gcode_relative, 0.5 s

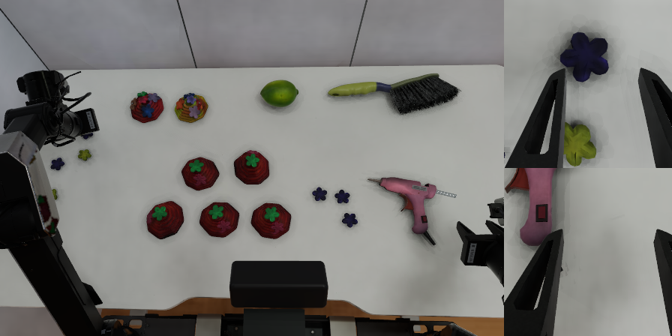R 205 -363 115, 74 2 -67, 3 -100 0, 49. L 459 444 52, 48 13 -87, 27 -96 0, 40. Camera -13 -1 846, 42 6 -91, 2 -100 -5

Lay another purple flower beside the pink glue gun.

T1 G91 G1 X0.0 Y0.0 Z0.0 A0.0 B0.0 C0.0 S50.0
T2 G91 G1 X1.7 Y5.6 Z-4.7 A-0.1 B0.4 C1.3 S39.8
